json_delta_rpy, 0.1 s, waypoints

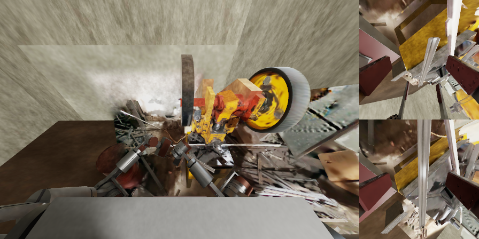R 481 -35 73, 42 -20 -88, 75 -48 47, 84. L 523 68 66, 14 -55 -83, 81 -42 41, 84. Base. Camera 58 0 886, 74 0 -68, 0 -100 0

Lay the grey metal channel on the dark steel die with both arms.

{"right": {"position": {"x": -0.2, "y": 0.4, "z": 0.4}, "rotation": {"roll": 0.4, "pitch": 0.2, "yaw": -0.2}}, "left": {"position": {"x": 0.5, "y": 0.6, "z": 0.0}, "rotation": {"roll": 0.0, "pitch": -0.1, "yaw": 0.0}}, "base": {"forward": 15.7, "left": 7.0, "turn_left": 0.0}}
